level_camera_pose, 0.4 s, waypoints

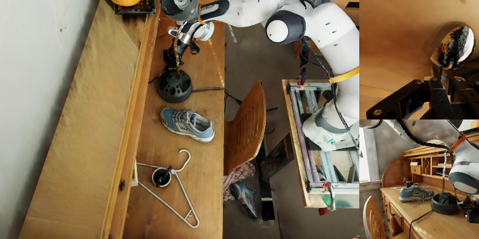R -86 1036 799, -50 72 -48, 68 -1 -73, 7. Camera 1052, -2 90 44, 100 2 0
R479759450450572452568499427007

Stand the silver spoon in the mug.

R479756450450572452568498427000
